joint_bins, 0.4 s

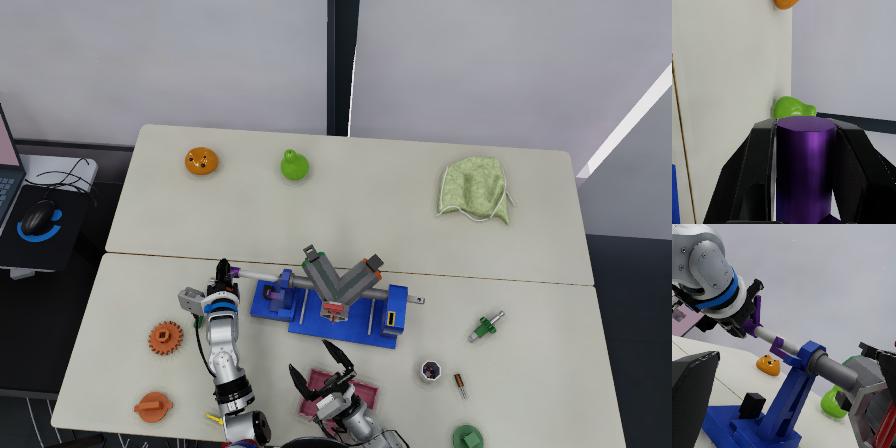R joints -10 -12 37 -1 -20 -31 -7, 253 44 150, 66 66 37, 50 -75 43, 81. L joints -43 5 31 5 -79 12 40, 436 241 136, 94 19 -30, 31 -1 95, 22. Camera 39 -18 1109, 47 3 -88, 6 -100 0

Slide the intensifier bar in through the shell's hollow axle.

128 128 128 128 128 128 128 255 129 120 123 122 134 123 130 0
